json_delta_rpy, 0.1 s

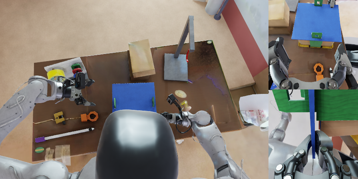R 337 -90 150, -3 100 -2, 1 -2 -100, 6. L 386 206 292, 18 -87 -46, -98 -21 0, 99. Camera 74 -3 1224, 35 2 -93, 10 -99 1

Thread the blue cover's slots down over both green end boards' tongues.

{"right": {"position": {"x": 0.1, "y": -6.8, "z": 1.3}, "grip": 0.21}, "left": {"position": {"x": 2.6, "y": -4.8, "z": -16.2}, "rotation": {"roll": 2.8, "pitch": 0.7, "yaw": 0.0}, "grip": 0.63}}
